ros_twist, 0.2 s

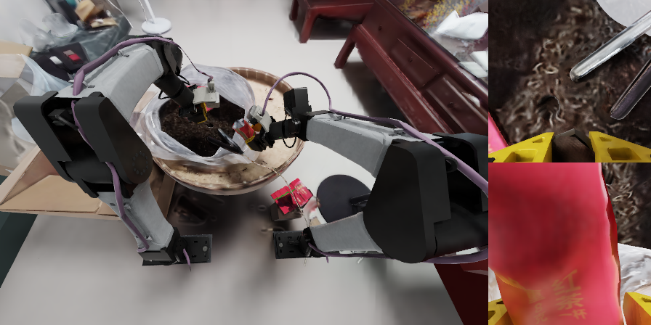R 360 -39 541, 27 76 -59, 94 -35 -2, 57. L 435 130 566, 13 -37 -92, -99 -6 -11, 20. Camera 49 8 981, 42 -4 -91, -4 -100 2

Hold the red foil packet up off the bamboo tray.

right_twist: {linear: {x: 0.020, y: 0.069, z: -0.007}, angular: {x: 0.57, y: -0.34, z: 0.25}}
right_gripper: {position: 0.052}
left_twist: {linear: {x: -0.075, y: -0.040, z: 0.068}, angular: {x: -0.27, y: -0.09, z: -0.30}}
left_gripper: {position: 0.014}
